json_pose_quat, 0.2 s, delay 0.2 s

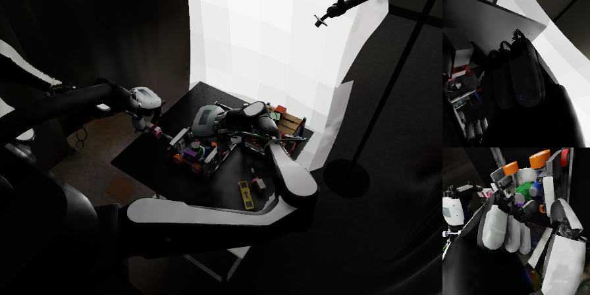R 397 -54 96, -28 1 -96, -1 -100 0, 22, tips 37 95 69, 37 48 74, 23 74 6, 39 72 -7, 54 70 -19. L 393 202 45, -4 -51 -86, 100 -7 -1, 17, tips 36 -95 72, 36 -51 75, 19 -74 13, 34 -73 -1, 49 -73 -14. Camera -164 -429 899, 55 34 -77, 53 -85 0
{"right": {"position": [0.397, -0.054, 0.096], "rotation": [0.002, -0.990, 0.007, 0.139], "gripper": 0.022, "thumb": [0.037, 0.095, 0.069], "index": [0.037, 0.048, 0.074], "middle": [0.023, 0.074, 0.006], "ring": [0.039, 0.072, -0.007], "little": [0.054, 0.070, -0.019]}, "left": {"position": [0.393, 0.202, 0.045], "rotation": [0.178, 0.704, 0.659, -0.195], "gripper": 0.017, "thumb": [0.036, -0.095, 0.072], "index": [0.036, -0.051, 0.075], "middle": [0.019, -0.074, 0.013], "ring": [0.034, -0.073, -0.001], "little": [0.049, -0.073, -0.014]}}

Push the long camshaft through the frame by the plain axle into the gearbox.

{"right": {"position": [0.397, -0.054, 0.097], "gripper": 0.028, "thumb": [0.037, 0.094, 0.069]}, "left": {"position": [0.395, 0.194, 0.043], "rotation": [0.181, 0.705, 0.658, -0.191], "gripper": 0.000, "little": [0.048, -0.073, -0.014]}}
